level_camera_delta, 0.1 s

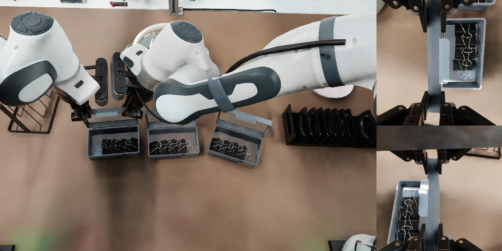R -156 729 417, -49 87 -3, -14 -4 99, 19. L -268 723 405, -1 100 4, 11 4 -99, 19. Camera 863, 4 89 45, 100 -4 0

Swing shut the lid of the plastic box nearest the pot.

R502500486514501502481 L503500486515500501481
